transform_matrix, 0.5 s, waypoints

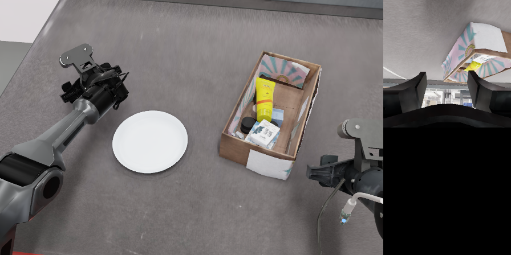R 335 -300 184, 71 -5 -70, 3 100 -3, 64. L 598 305 71, 58 59 -56, -71 70 -1, 83. Camera 11 -50 704, 59 6 -81, 10 -99 0
right matrix: -0.702 0.031 0.711 0.335 -0.003 0.999 -0.047 -0.300 -0.712 -0.035 -0.701 0.184; gripper: 0.064
left matrix: -0.388 -0.713 0.584 0.598 -0.402 0.701 0.590 0.305 -0.830 -0.006 -0.558 0.071; gripper: 0.083

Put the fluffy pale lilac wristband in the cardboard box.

right matrix: -0.623 0.005 0.782 0.309 0.000 1.000 -0.006 -0.313 -0.782 -0.004 -0.623 0.193
left matrix: -0.390 -0.712 0.584 0.598 -0.402 0.702 0.588 0.305 -0.829 -0.005 -0.560 0.071; gripper: 0.084
